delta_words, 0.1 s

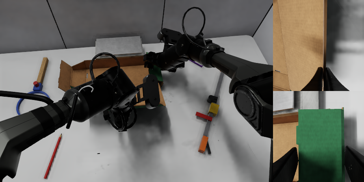R 64 609 505, -40 82 41, 91 39 11, 58. L -41 544 300, -3 94 33, 9 33 -94, 2. Camera 677, 0 84 55, 100 0 0

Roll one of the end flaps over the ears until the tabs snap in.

R right 2 down 2 near 11 tipnear 4 ccw 1 tipleft 15 open 1 L close 2
